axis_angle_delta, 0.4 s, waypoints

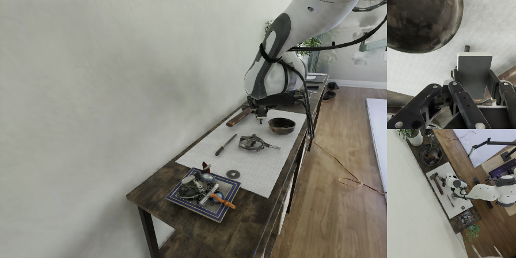R 588 -411 64, 19 -42 -89, 90 43 -1, 37. Camera 384 427 408, 50 -74 -45, -84 -53 -7

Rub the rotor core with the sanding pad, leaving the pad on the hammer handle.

position: 0.0 -1.1 -0.5; rotation: -0.26 -0.17 -0.95 4.3; gripper: 0.0
